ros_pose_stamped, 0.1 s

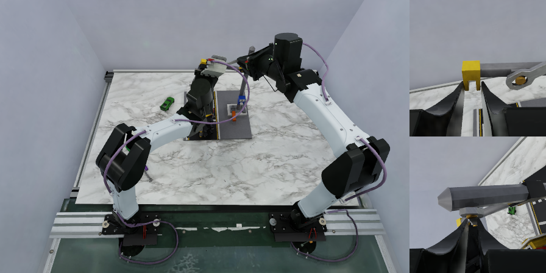R 476 -92 333, 86 37 -36, -21 -39 -90, 9. L 487 42 292, 99 -2 15, 2 -96 -27, 18. Camera -108 40 840, 49 -1 -87, -1 -100 0
right_pose: {position: {x: 0.4760, y: -0.0918, z: 0.3334}, orientation: {x: -0.746, y: 0.354, z: -0.374, w: 0.423}}
right_gripper: {position: 0.0093}
left_pose: {position: {x: 0.4875, y: 0.0424, z: 0.2915}, orientation: {x: -0.646, y: 0.096, z: -0.751, w: 0.098}}
left_gripper: {position: 0.0184}

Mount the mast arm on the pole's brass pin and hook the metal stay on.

right_pose: {position: {x: 0.4779, y: -0.0886, z: 0.3388}, orientation: {x: -0.740, y: 0.325, z: -0.386, w: 0.445}}
right_gripper: {position: 0.0000}
left_pose: {position: {x: 0.4875, y: 0.0425, z: 0.2915}, orientation: {x: -0.646, y: 0.095, z: -0.751, w: 0.098}}
left_gripper: {position: 0.0000}
